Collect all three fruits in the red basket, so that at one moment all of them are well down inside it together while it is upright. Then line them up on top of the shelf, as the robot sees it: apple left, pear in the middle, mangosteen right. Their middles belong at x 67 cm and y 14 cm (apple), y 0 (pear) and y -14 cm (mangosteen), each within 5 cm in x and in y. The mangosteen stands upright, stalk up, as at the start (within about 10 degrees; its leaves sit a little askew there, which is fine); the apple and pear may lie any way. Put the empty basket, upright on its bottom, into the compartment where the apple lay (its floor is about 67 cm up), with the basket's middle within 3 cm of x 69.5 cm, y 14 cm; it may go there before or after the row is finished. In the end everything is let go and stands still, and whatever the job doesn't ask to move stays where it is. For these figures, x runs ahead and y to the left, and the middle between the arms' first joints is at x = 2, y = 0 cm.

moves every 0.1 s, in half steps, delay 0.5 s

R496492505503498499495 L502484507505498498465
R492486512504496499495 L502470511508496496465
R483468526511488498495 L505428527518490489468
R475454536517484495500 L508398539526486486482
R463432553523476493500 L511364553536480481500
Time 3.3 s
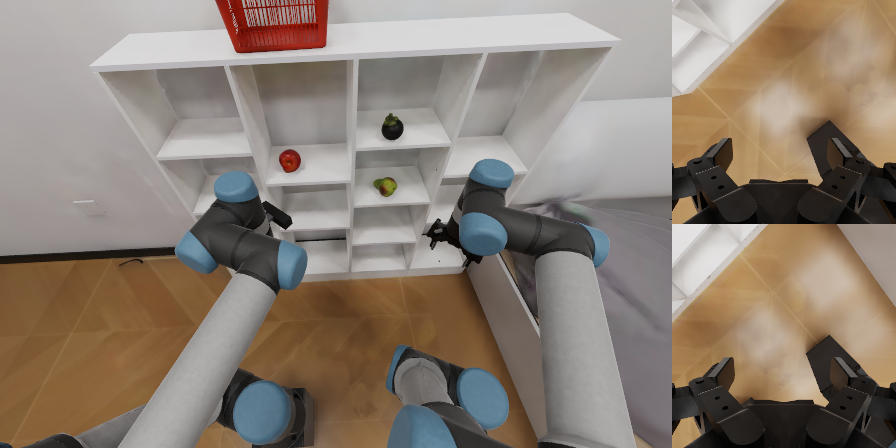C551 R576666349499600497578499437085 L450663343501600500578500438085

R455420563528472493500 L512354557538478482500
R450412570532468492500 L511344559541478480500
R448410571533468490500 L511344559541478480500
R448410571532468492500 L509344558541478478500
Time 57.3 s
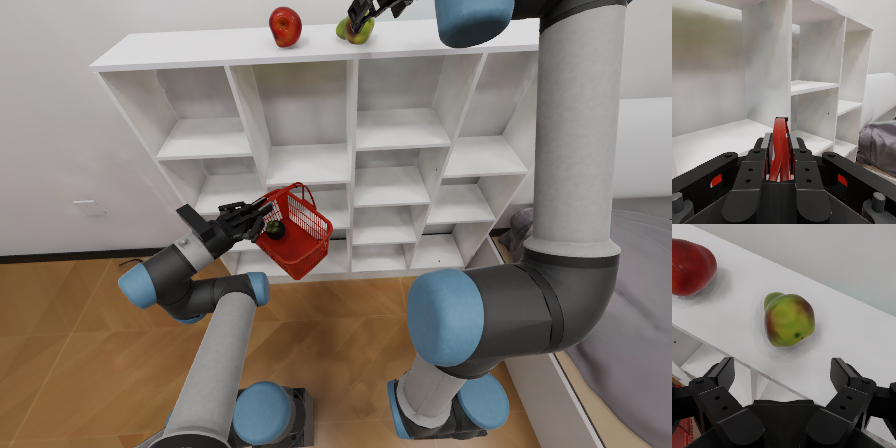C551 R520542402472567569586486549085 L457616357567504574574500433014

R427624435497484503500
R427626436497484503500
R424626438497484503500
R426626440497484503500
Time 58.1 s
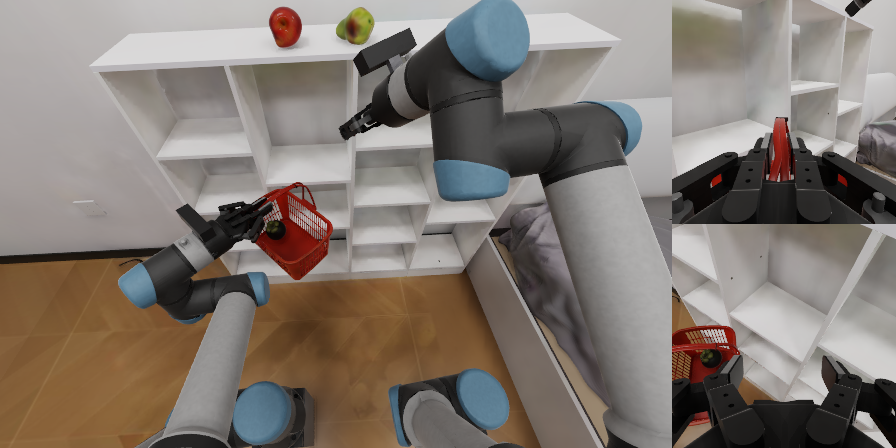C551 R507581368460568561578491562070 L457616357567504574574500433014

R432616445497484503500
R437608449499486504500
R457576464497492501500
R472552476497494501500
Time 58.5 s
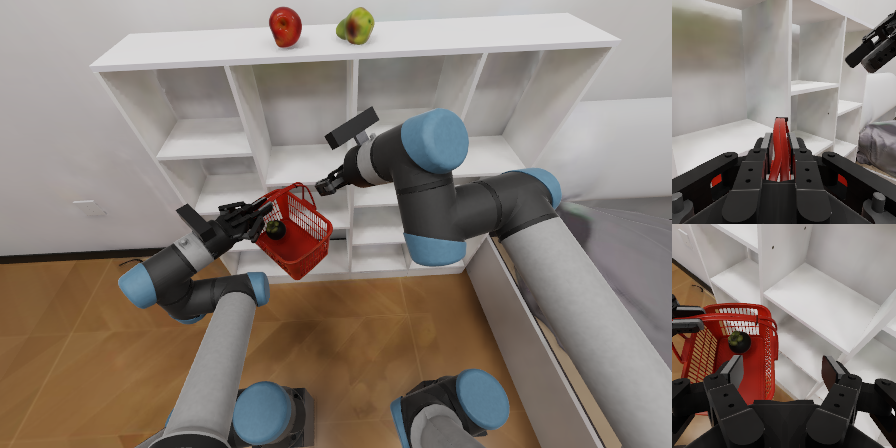C551 R492607355451568555571495570070 L457616357567504574574500433014

R488522492
R495512496
R499504502
R500504500
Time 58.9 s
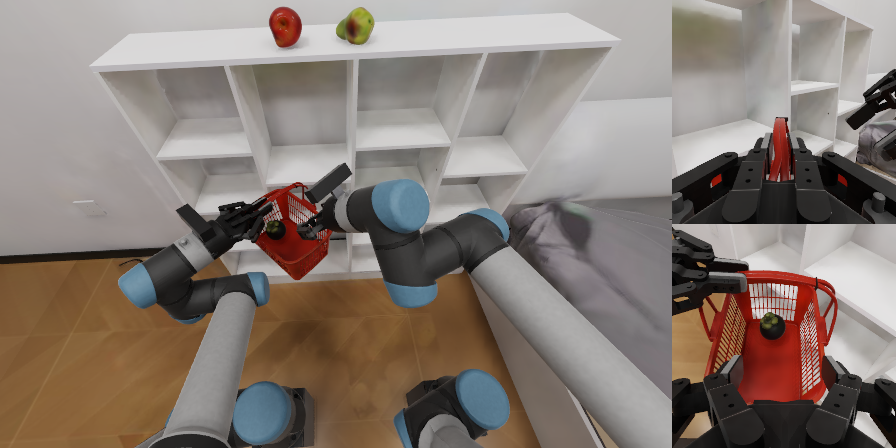C551 R482624347446568550566497575070 L457616357567504574574500433014

hold
hold
hold
hold
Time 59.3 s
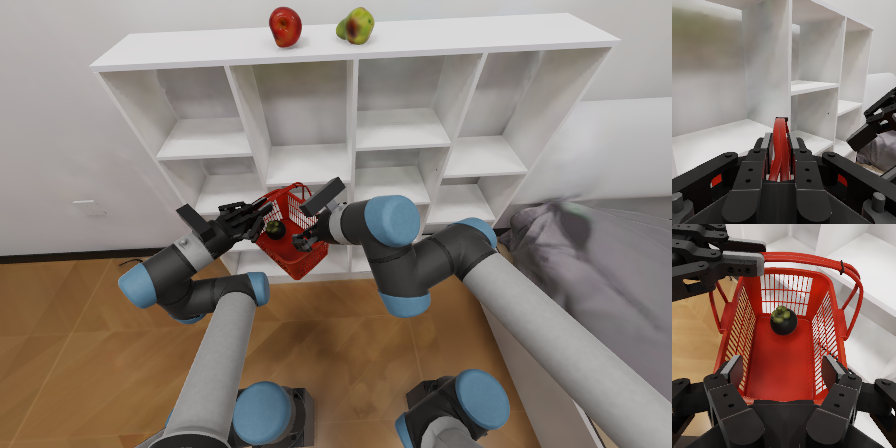C551 R480627346445568549565497576070 L457616357567504574574500433014

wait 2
R492512510503498497500
R485522520505494491500
R468544538510486482500
R457558551513480475500
R448570558516478474500
R451570557515480476500
R453576551510486484500
R456580546505492491500
R457582538499502502500
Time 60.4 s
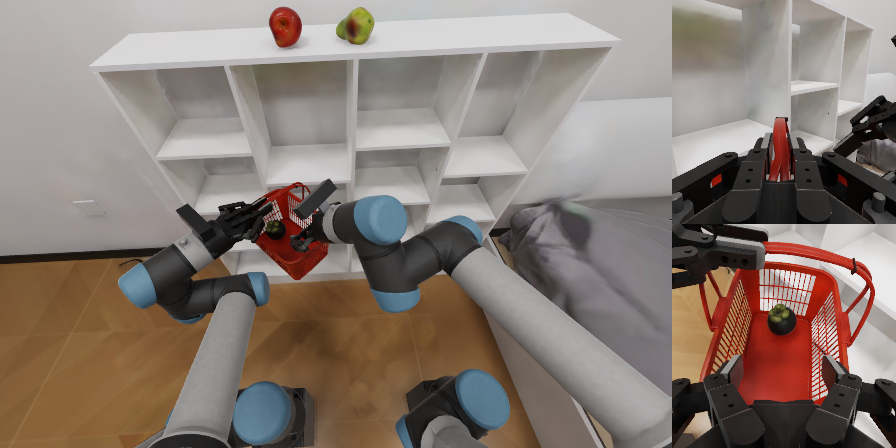C551 R475636353449571549557485581070 L457616357567504574574500433014

R459580532495508507500
R460568530491514514500
R460560530488516515500
R465544526488516515500
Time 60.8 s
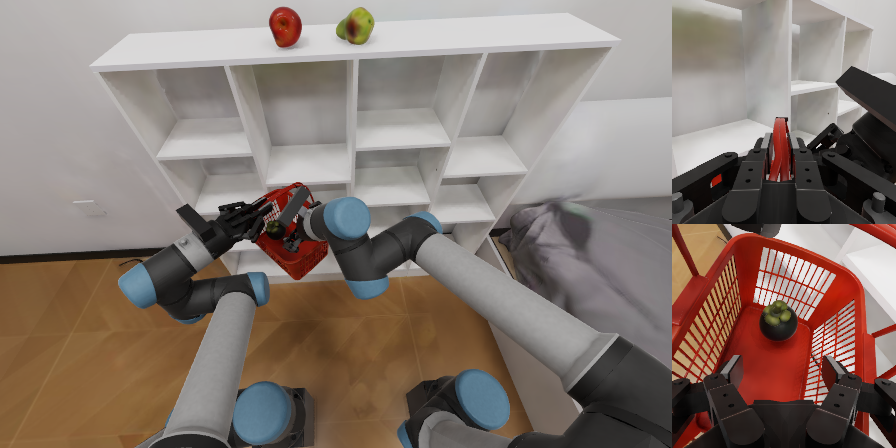C551 R467648361452573549548476584070 L457616357567504574574500433014

R471532524488514515500
R476516521491514514500
R476512521491514514500
R476508519493514514500
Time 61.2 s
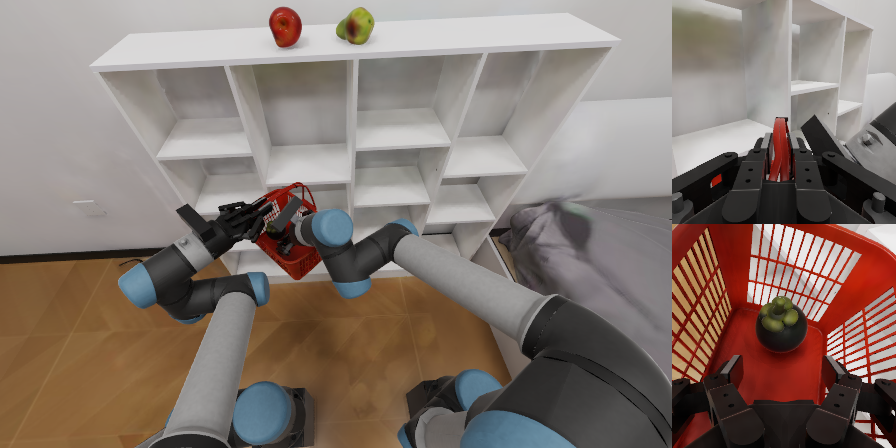C551 R460661368451572549556483581070 L457616357567504574574500433014

R478506520493514514500
R481500517494512513500
R485498514494510511500
R488496511495508509500
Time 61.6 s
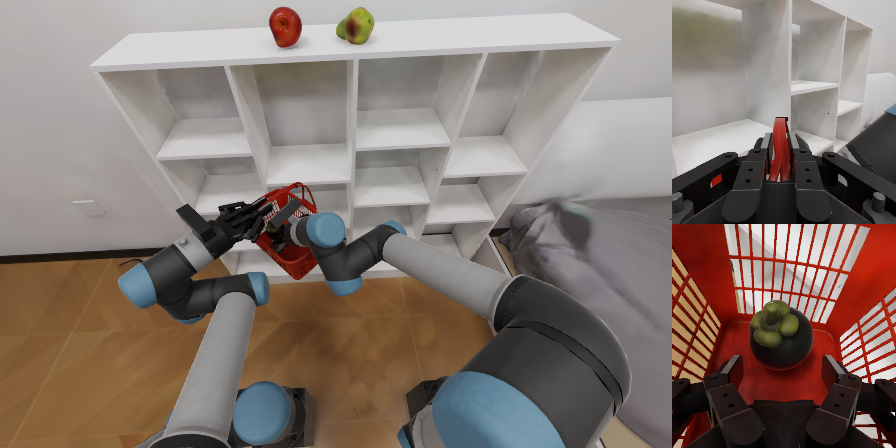C551 R455666372449570549565494576070 L457616357567504574574500433014

R488498511497508508500
R491496507499504504500
R494498504
R497496501500500500460
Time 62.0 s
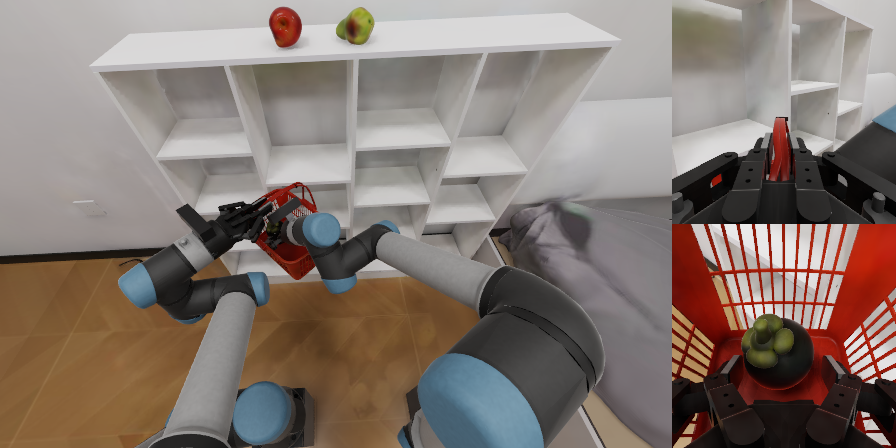C551 R452667374447569550571503571070 L457616357567504574574500433014

R497494501500500500460
R497494501500500500460
R497494501500500500460
R499494502501500503460
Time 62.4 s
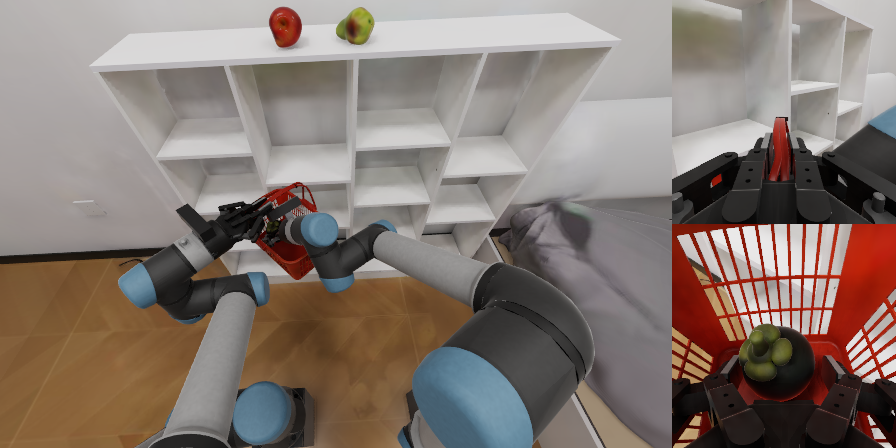C551 R451667375447568551572505569070 L457616357567504574574500433014

R499494502501500503460
R499494502500500500460
R499496502
R497494501
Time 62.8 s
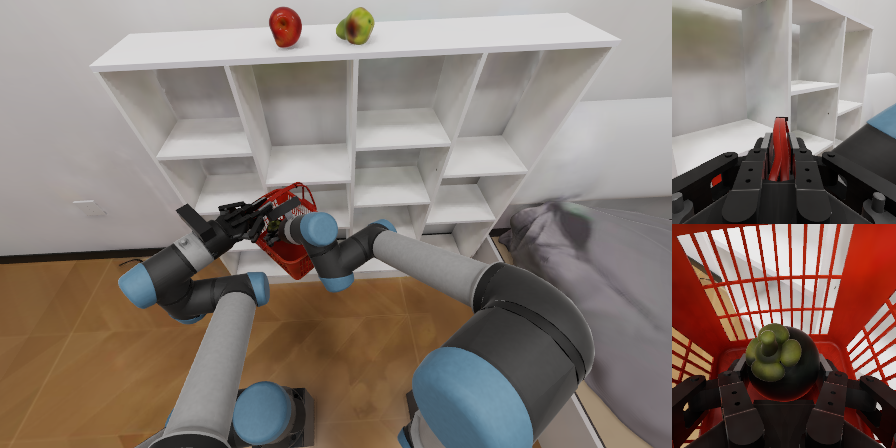C551 R451667375447568551573505569054 L457616357567504574574500433014

R497494501
R497494501
R499496502
R499496502
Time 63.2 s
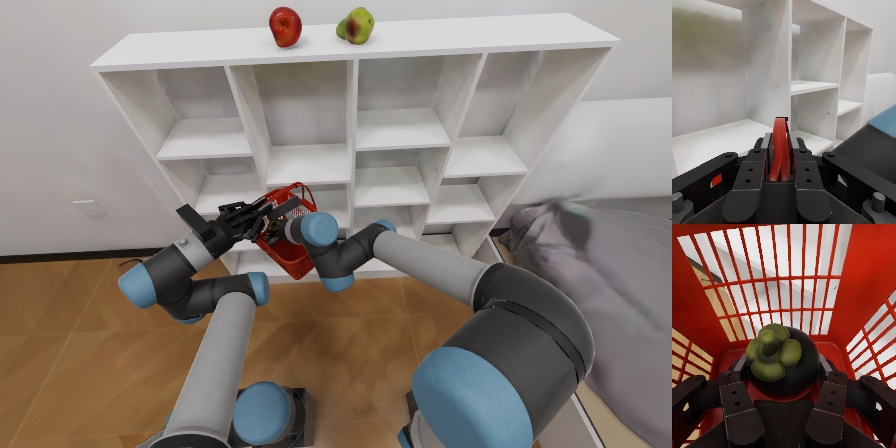C551 R451667375448569550573505569054 L457616357567504574574500433014

R499496502
R500496500
R500496500
R500496500
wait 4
R503496497505496498490
R510494491508490494490
R519490481513484488490
R528484474514480484490
R536472468517476481490
R542462466517476481490
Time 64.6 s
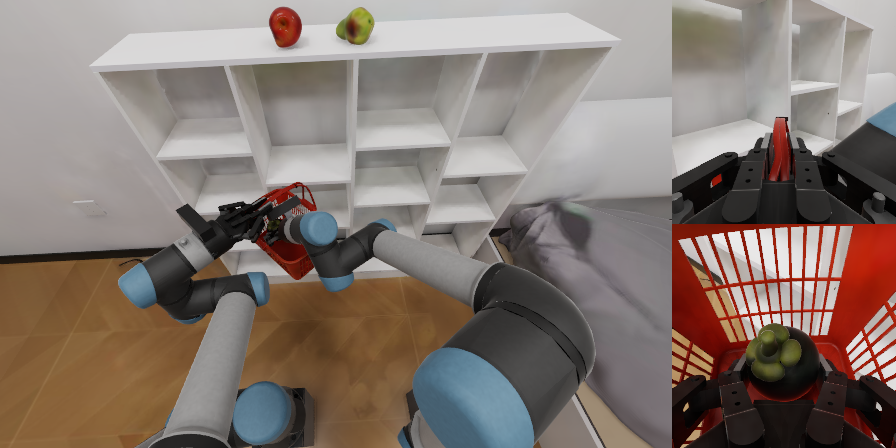C551 R451666375447568551572504569054 L457616357567504574574500433014

R546446465515478482490
R548436466512482483490
R552416465511486487490
R555404464508488488490
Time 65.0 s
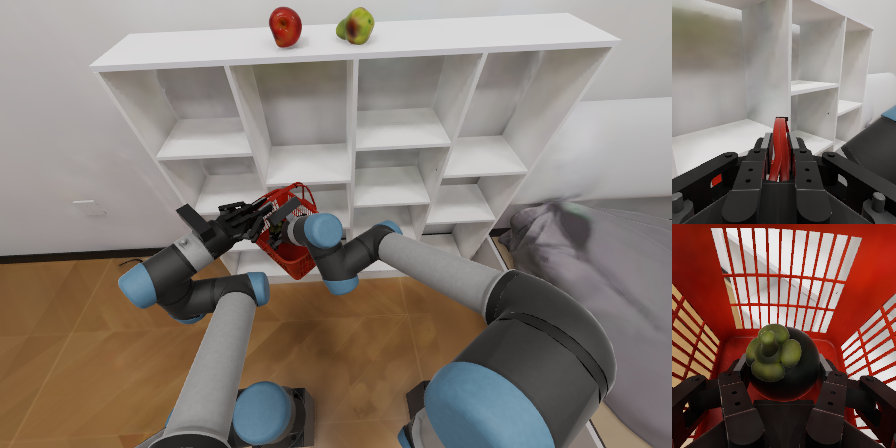C551 R455663371447568551563492577054 L457616357567504574574500433014

R565388448501498496490
R573384436494506504490
R581382431488520515490
R584386434485526520490
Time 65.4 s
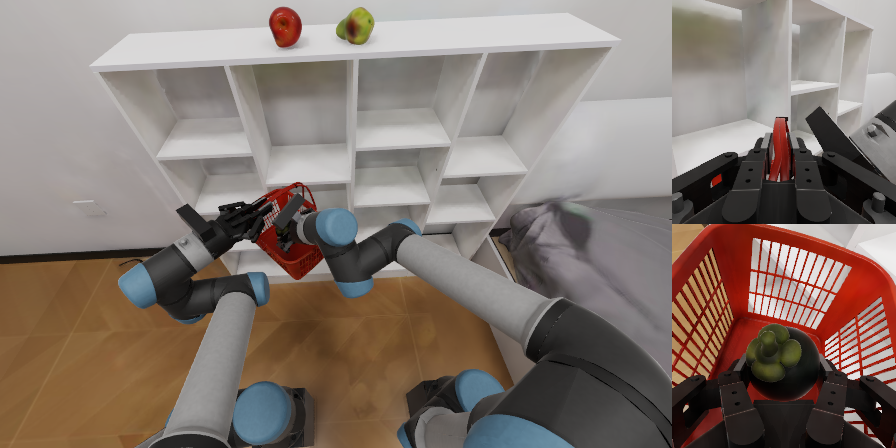C551 R464652364449570550551478583054 L457616357567504574574500433014

R592388473483534519490 L502498501
R599390509483536517490 L504494501500496500490
R601390550487536512490 L506490502
R602392561490534511490 L506488502500494500490
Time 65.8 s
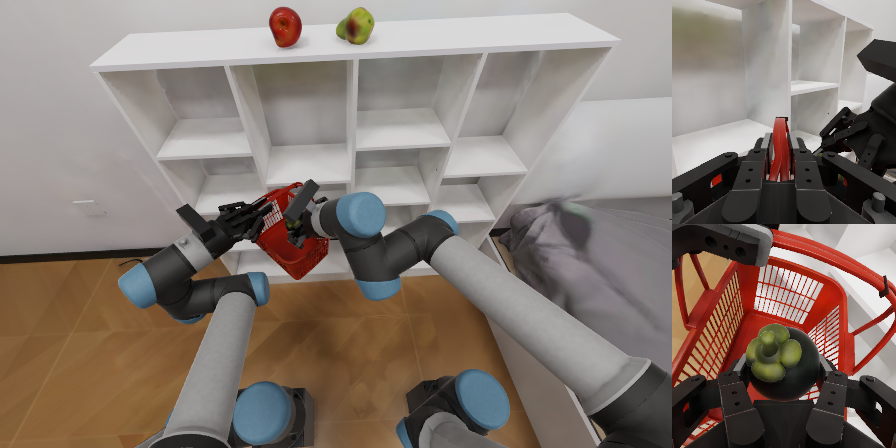C551 R477631354449570550553481582054 L457616357567504574574500433014

R601392569494532506490 L509486505500492500490
R600392566494530504490 L511480506500490500490
R598392564495526502490 L514474507500486500490
R598390564495524502490 L516470508498484499490
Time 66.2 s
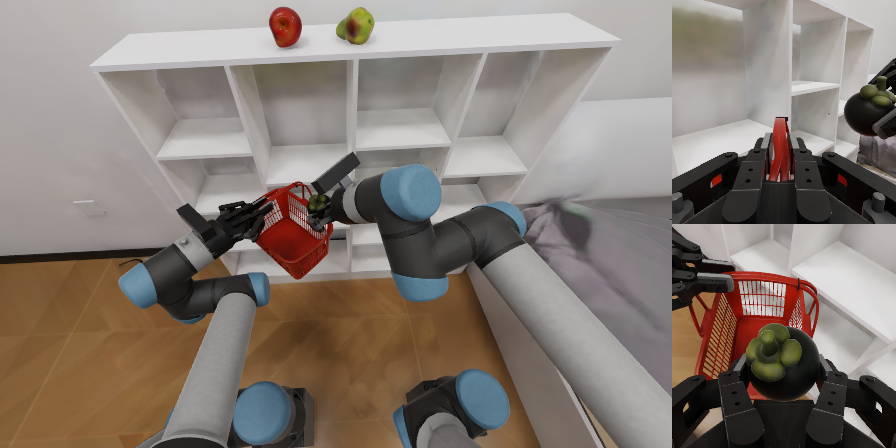C551 R494611353452570553572496570054 L457615357566504575575500434014

R598390564497524501490 L520464509500482500490
R598390564498522499490 L522462510500480500490
R600392565498522499490 L526454511500478500490
R600392566499520497490 L528448512498474499490
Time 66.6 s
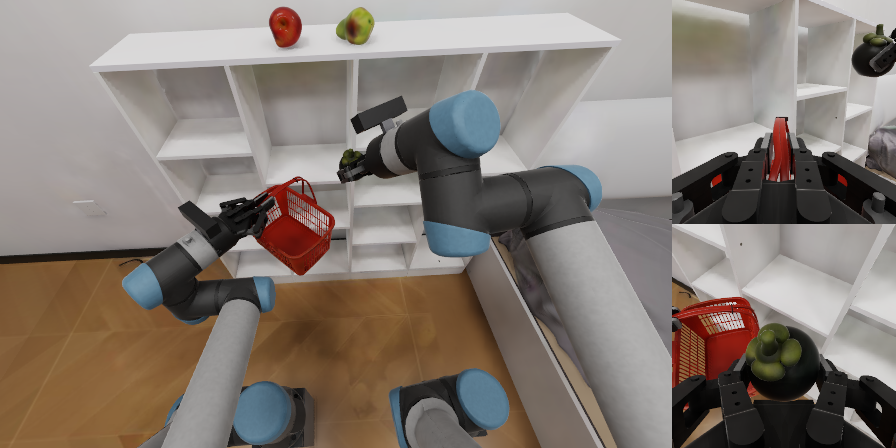C551 R515588366462571559585501553054 L459611358560504580580500440014

R593398581499522497490 L528446512500474500490
R584404595499520497490 L528446512500474500490
R562426619498520499490 L526450511500476500490
R544442634500516500490 L524452510500478500490
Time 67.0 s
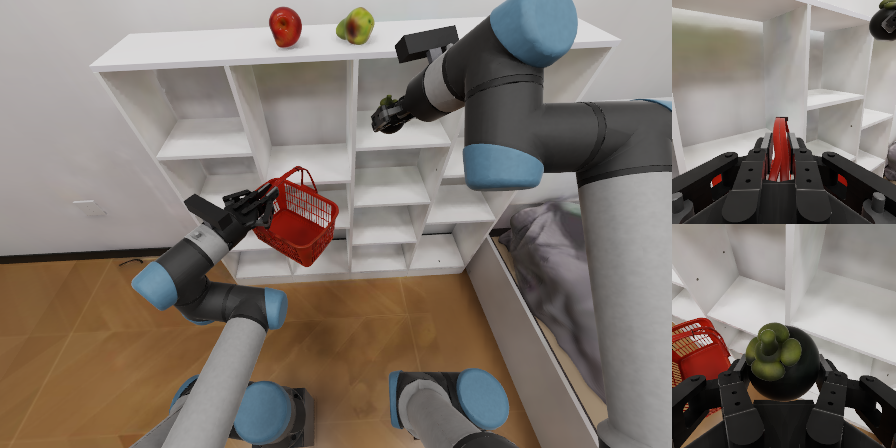C551 R530570376469571563591501542054 L463605360550504586586501450014

R519468634500514500490 L520458509500480500490
R504482622499510497490 L520462509500482500490
R488500606496506499490 L517468506501486498490
R484506600496504499490 L515472505501488498490
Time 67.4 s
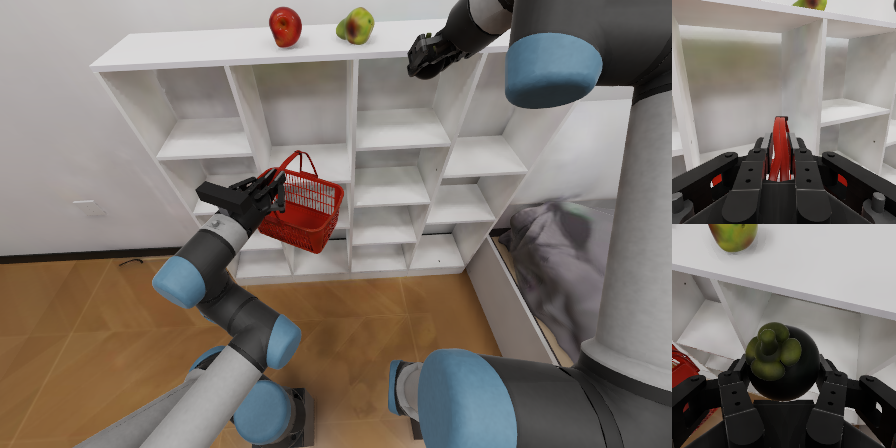C551 R546550395480572567596500529054 L468595363533505594594501467014

R486516576 L509478503500490500490
R488522557496502499490 L508482503500492500490
R493522533 L506488502
R493520527 L506490502500496500490
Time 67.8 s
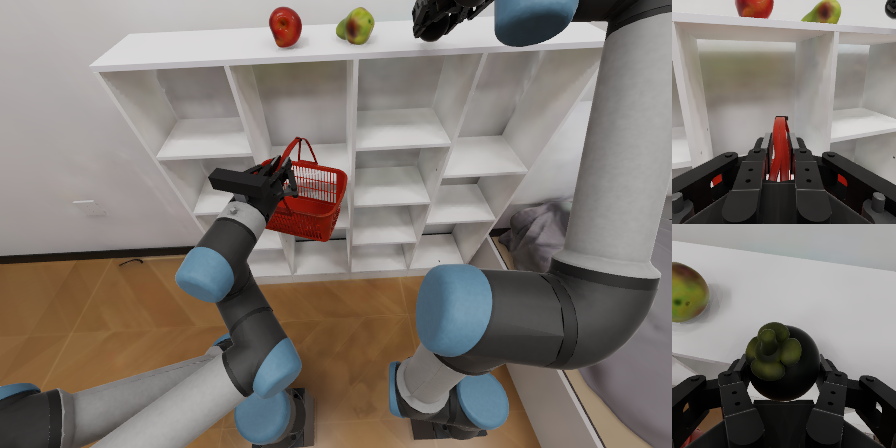C551 R547546414484572568597499523054 L471590364523505597597501476014

R497514514 L506494502
R499510510 L504496501
R501508504
R501506504
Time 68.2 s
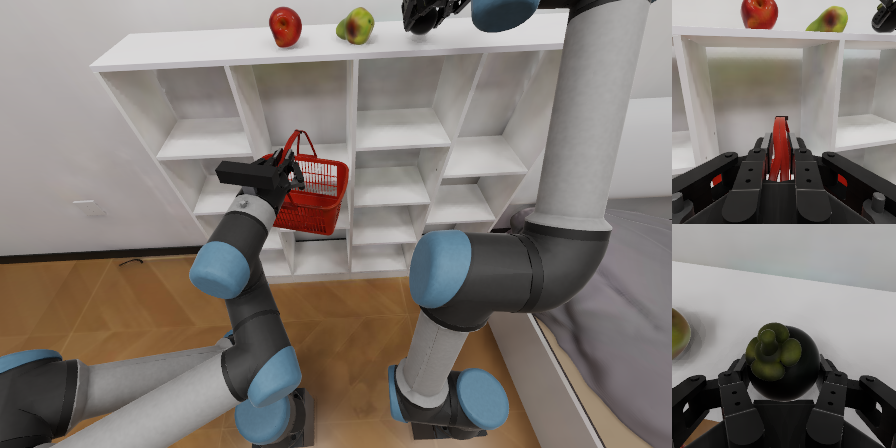C551 R545549425485573566598499522054 L472586365518505598598501482014

R501506504
R499504504
R499504504
R501504504
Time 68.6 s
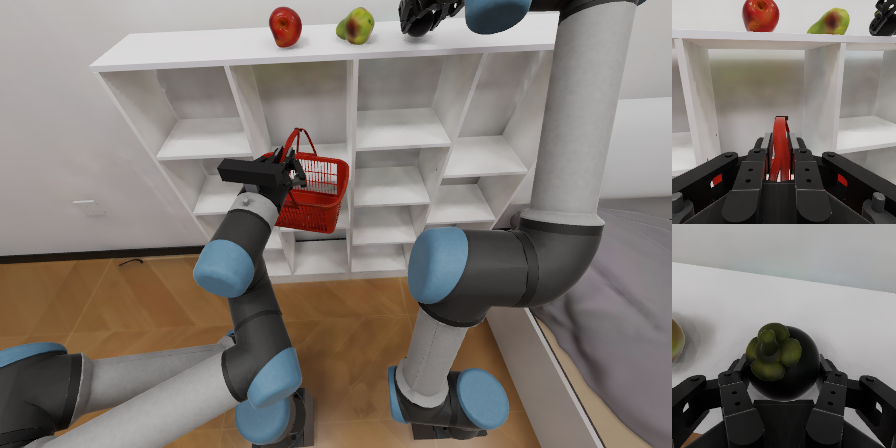C551 R545550426485573566598500522054 L473586365517505598599501483014

R501504503
R501504504
R501504503
R501502503
R501504503
R499502504
R501504504
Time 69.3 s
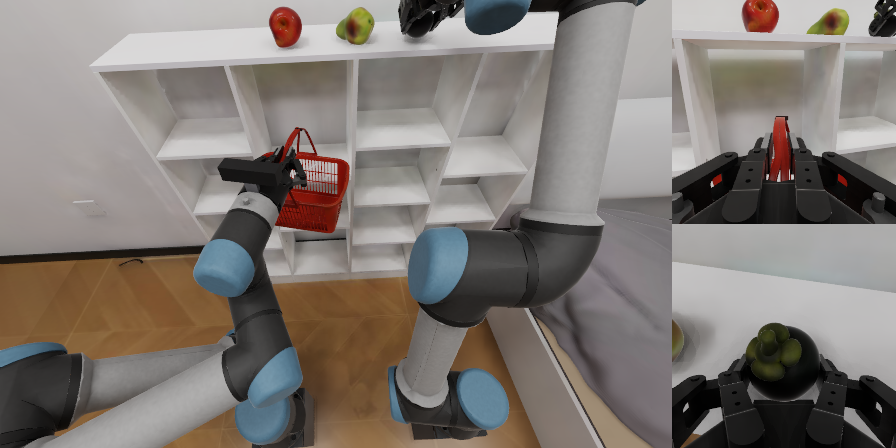C551 R545550426485573566598500522054 L473586365517505598599501483014

R501504504
R501504504
R499504502
R501504503
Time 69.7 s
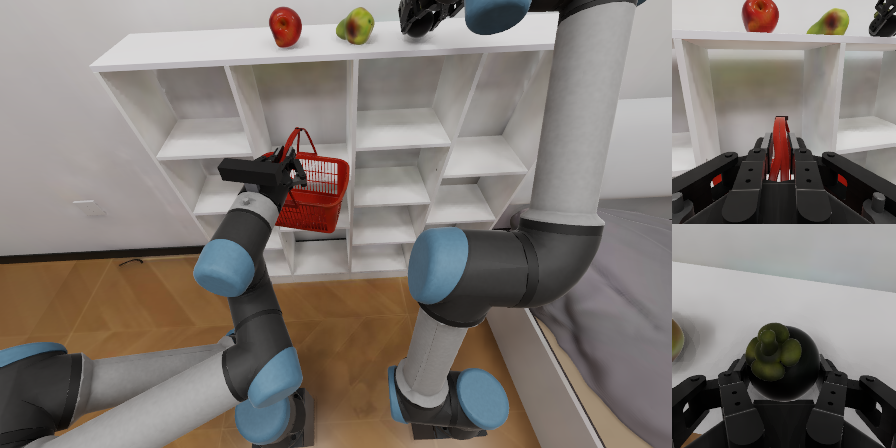C551 R545550426485573566598500522054 L473586365517505598599501483014

R501504503
hold
R499504504
R499504504
R501504504
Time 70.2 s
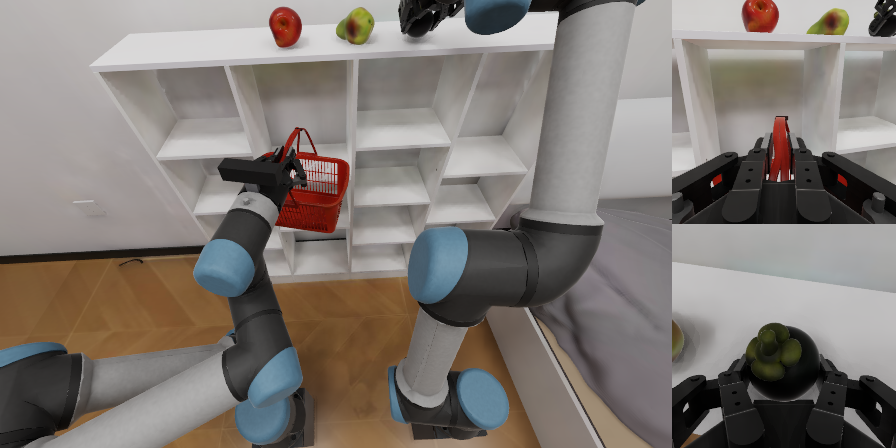C551 R545550426485573566598500522054 L473586365517505598599501483014

R501504504
R501504504
R500504506496500499525 L502500511500496500490
R500506506496502499525 L505500521500490500490
R497506508496502499525 L511502546500480500490
R498506506498500499519 L512502562500474500490
R499504504500500500506 L512504582498472499490
R501506504 L507502589498476499490
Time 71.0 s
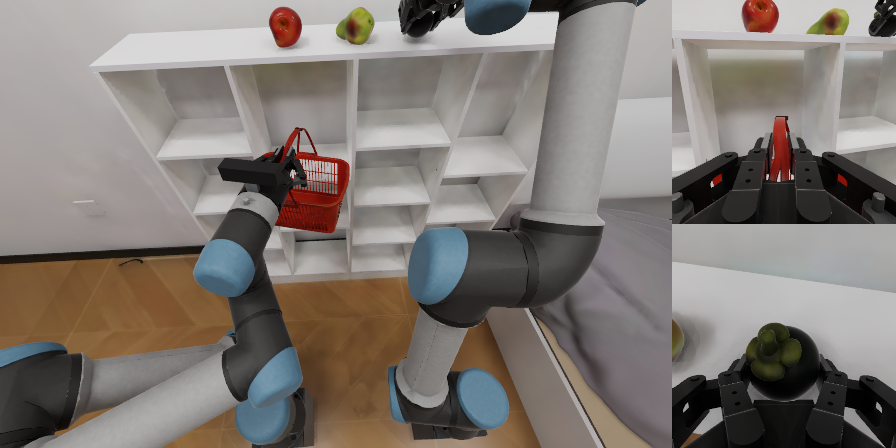C551 R545550426485574566598500522054 L473585365517505598599501483014

R503498491 L499502599501482498490
R505490479 L496500602502486501490
R510476453502500501500 L492500607500492500490
R513468437 L493500610
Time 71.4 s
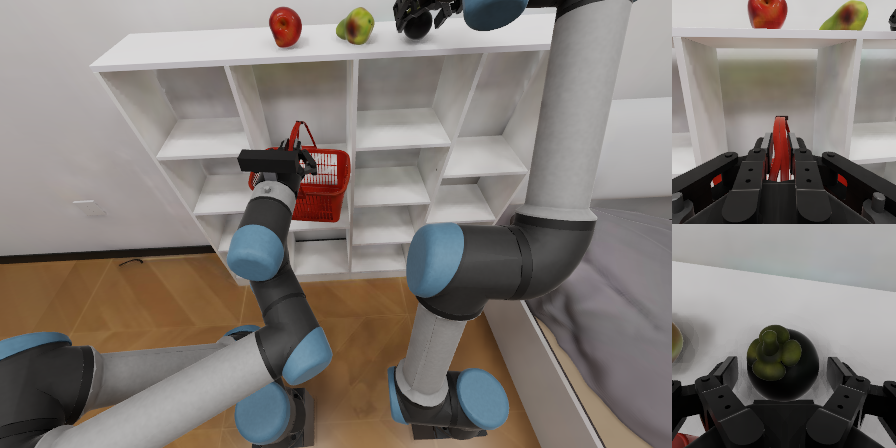C551 R545550427486574565598499522079 L476586376503505600600501497014

R518462417504500501500 L491500611
R519464414 L490500609
R522466406500500500500 L490502590
R523466402496500499500 L492506571
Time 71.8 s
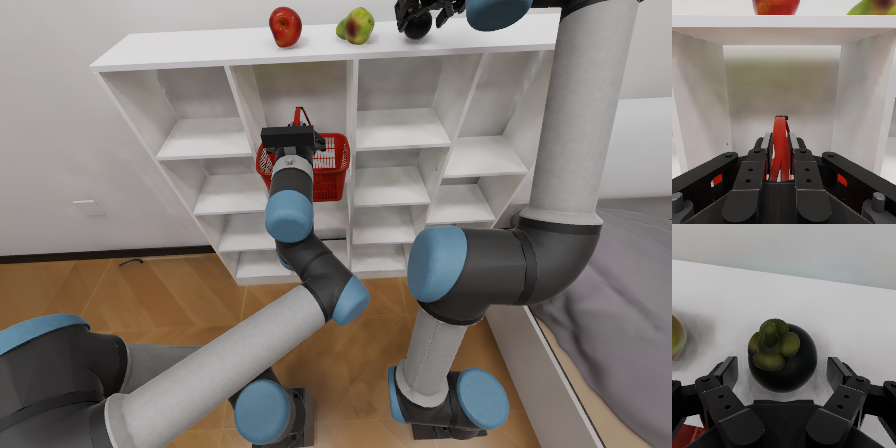C551 R545548423486574566598499521079 L476586394493505600600501507014

R518476424 L494512540
R511480449 L495516521
R505492480 L496510505
R503496492 L496506501
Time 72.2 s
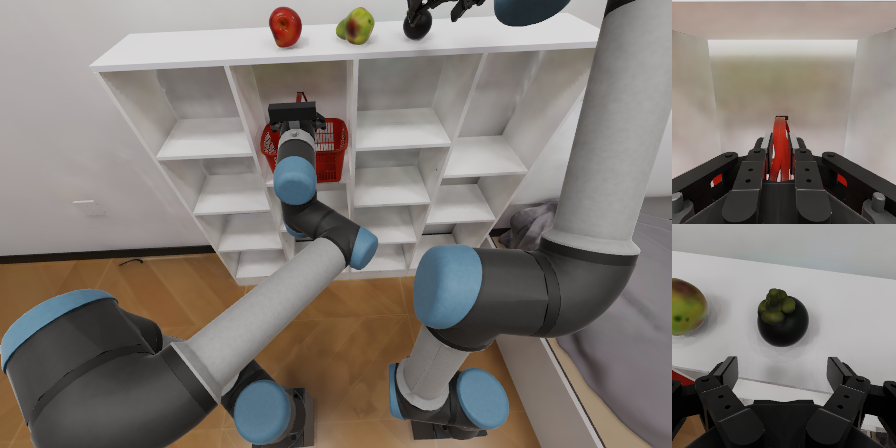C551 R549541407486573567598499521079 L475586414493506600600500507014

L496502501500500500531
L496504499500500500531
L496502499502500501531
L496502499502500501520
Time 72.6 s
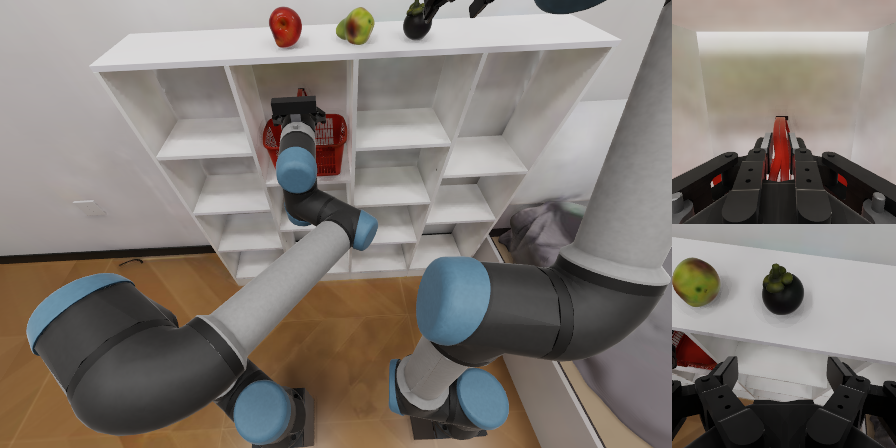C551 R551537396486574566598499521079 L475588419493506600600500507014

L496502501500500500509
L496504501
L496502499
hold
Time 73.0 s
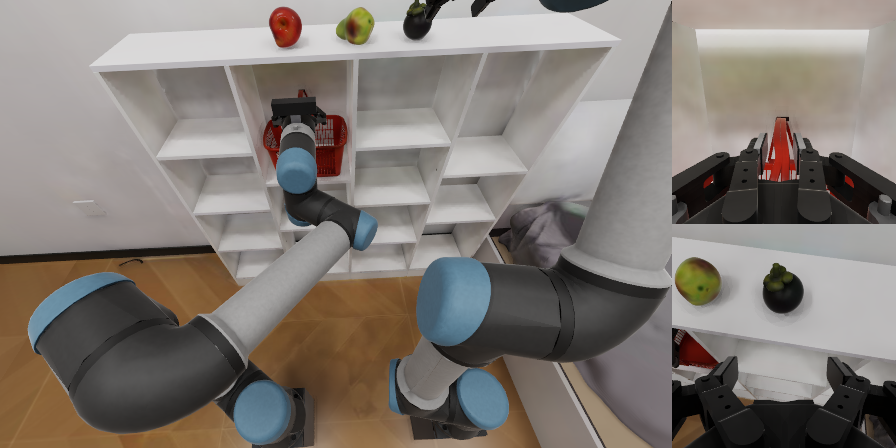C551 R551537396486574566598499521079 L475589419493505600600500507036

hold
hold
L496500486
L496500475501500503500
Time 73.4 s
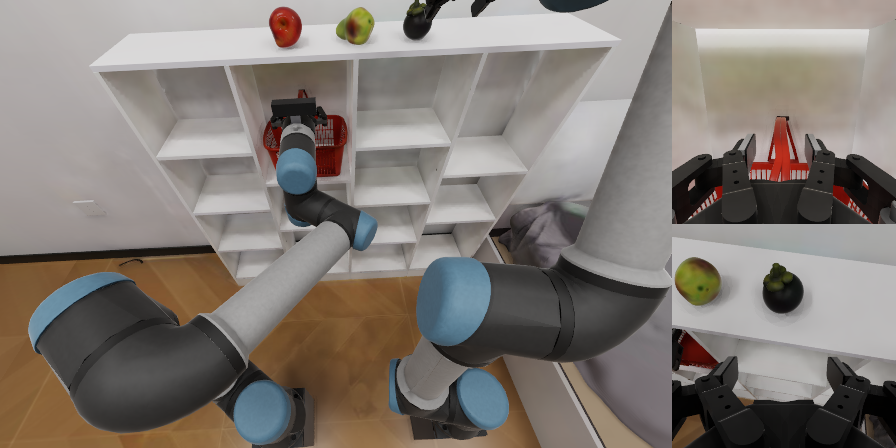C551 R551537396486574566598499521079 L475589420493505600600500507045

L500498445
L503496425
L501494401500506500500
L496494397500512500500
L487494396500520500500
L485496402500524500500
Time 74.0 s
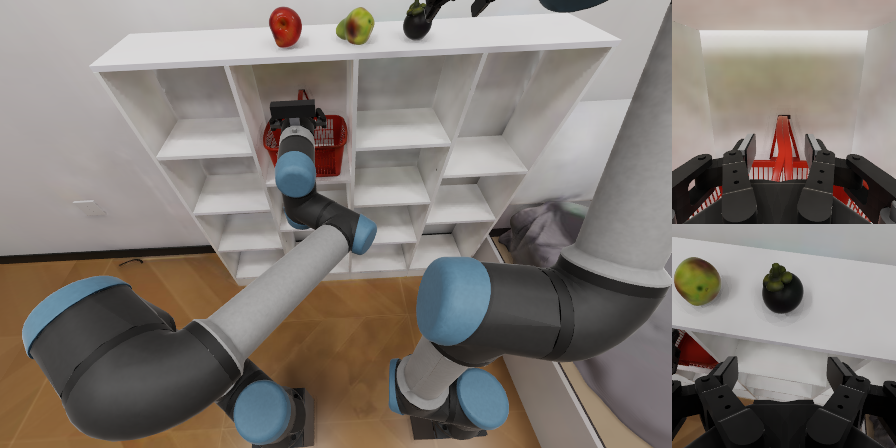C551 R551537396486574566598499521079 L474589416493505600600501507045

L487498428500522500500
L492500451500516500500
L496500480500508500500
L497502490
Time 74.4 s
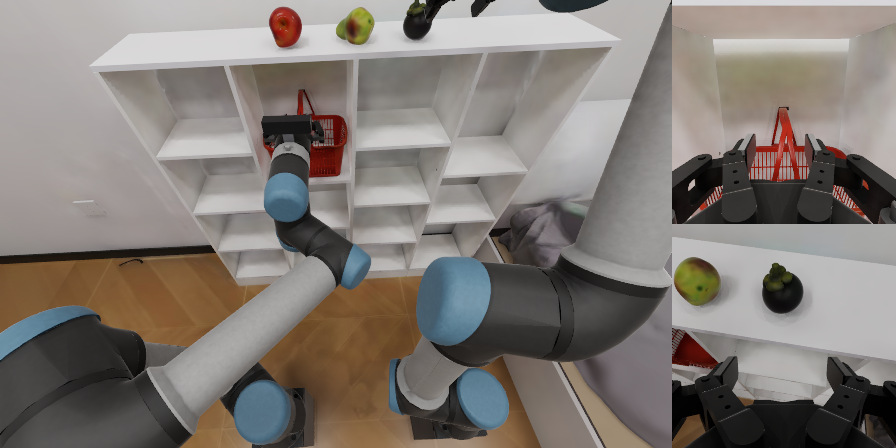C551 R551537396486574566598499521079 L474587397499505600600501501045

hold
hold
hold
hold
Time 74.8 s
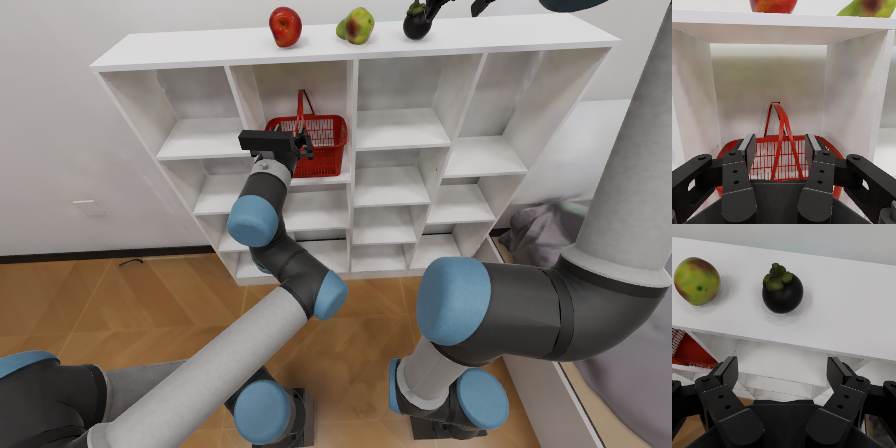C551 R551537396486574566598499521079 L472587387511505599599501489045

hold
hold
hold
hold
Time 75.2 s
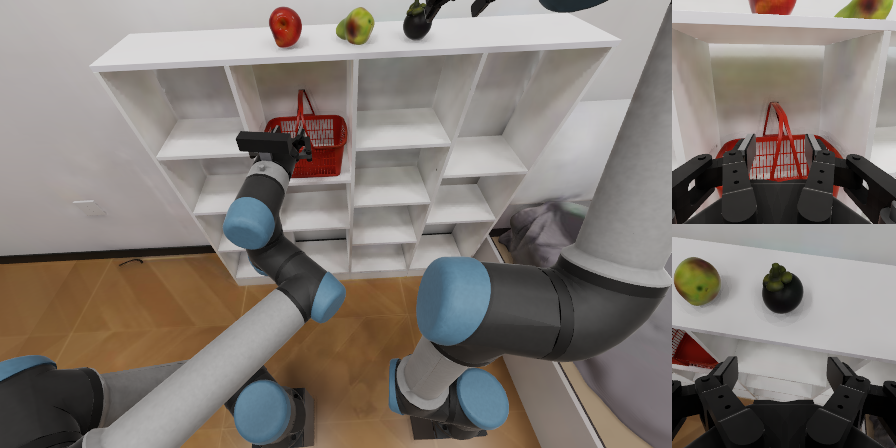C551 R551537396486574566598499521079 L472587387511505599599501489045

hold
hold
hold
hold
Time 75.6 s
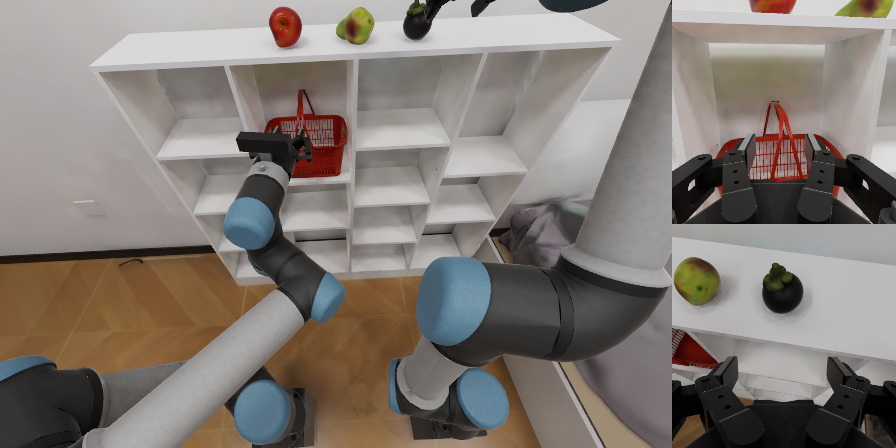C551 R551537396486574566598499521079 L472587387511505599599501489045

hold
hold
hold
hold
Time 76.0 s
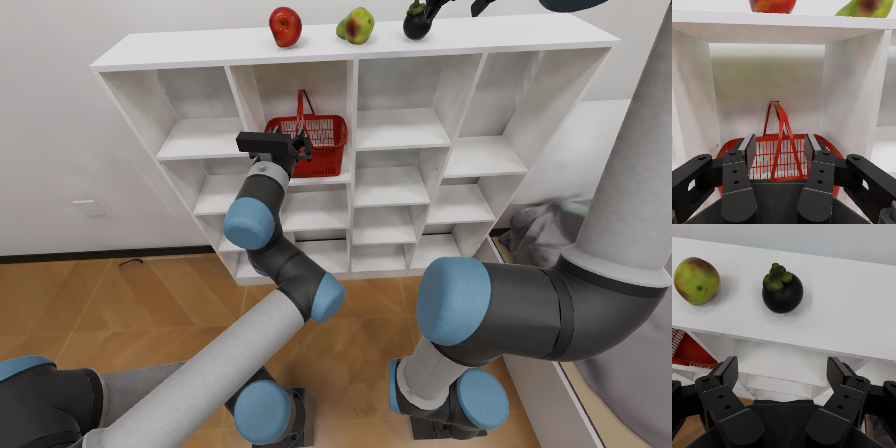C551 R551537396486574566598499521079 L472587387511505599599501489045

hold
hold
hold
hold
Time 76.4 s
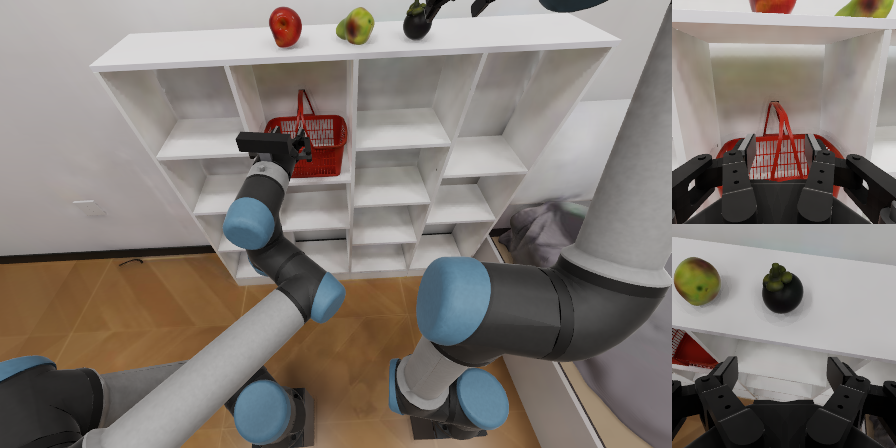C551 R551537396486574566598499521079 L472587387511505599599501489045

done
